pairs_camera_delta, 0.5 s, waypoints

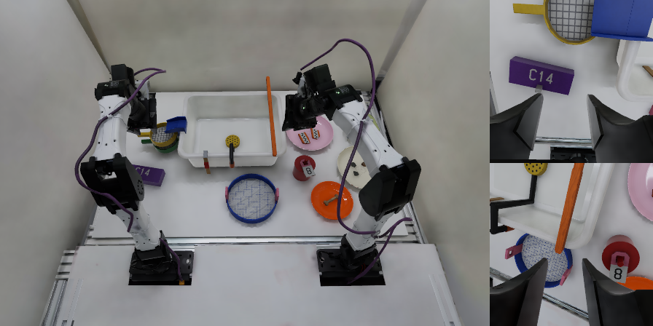R 148 -120 911, -38 3 92, 92 -8 38, 39. L -331 -111 942, -2 13 99, 100 -8 3, 50. Camera 959, 0 -52 -85

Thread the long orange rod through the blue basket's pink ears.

R: position x=-29 y=+2 z=+35 rotation rx=-8.1 ry=+14.5 rz=+0.3 | L: position x=+145 y=+88 z=-40 rotation rx=+5.0 ry=+18.8 rz=+27.2 grip=+1
